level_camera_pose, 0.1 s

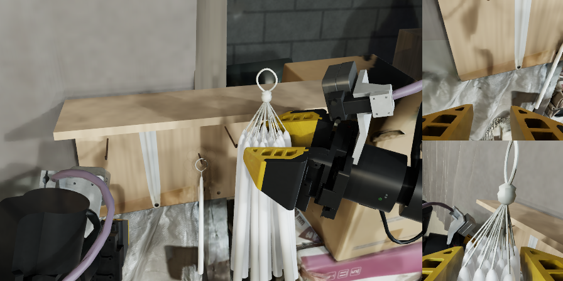R 53 197 380, -92 -13 38, 39 -13 91, 44. L -148 351 441, 7 27 96, 100 1 -7, 29. Camera 478, 0 45 89, 100 0 0
R513549345408487538539487591044 L463588360507527596600501493029

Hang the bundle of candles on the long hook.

R515555346406485531533490594000 L463587360507526596600501493030
